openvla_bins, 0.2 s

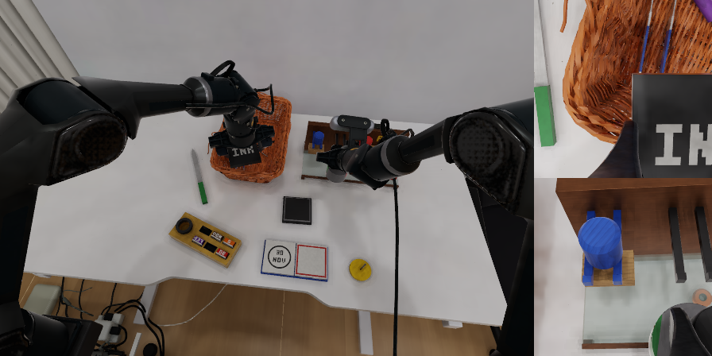R 187 -54 710, 4 -16 99, 100 8 -3, 26. L -60 -70 700, -6 31 95, 97 -20 12, 76. Camera 681, 0 -56 -83

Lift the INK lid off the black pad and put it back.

128 124 132 128 128 128 34 128 128 128 128 128 128 161
